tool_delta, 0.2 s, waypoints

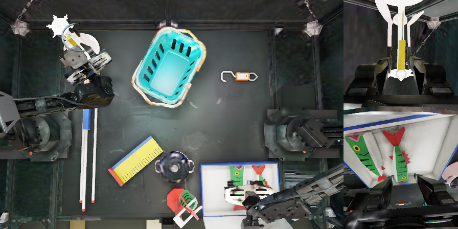R 253 808 -174, 1 99 12, -100 1 1, 60. L -301 731 279, -54 31 79, -82 1 -57, 29. Camera 888, 1 100 9, 100 -1 0

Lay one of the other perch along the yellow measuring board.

R508493501500497496501 L500500500500500500501
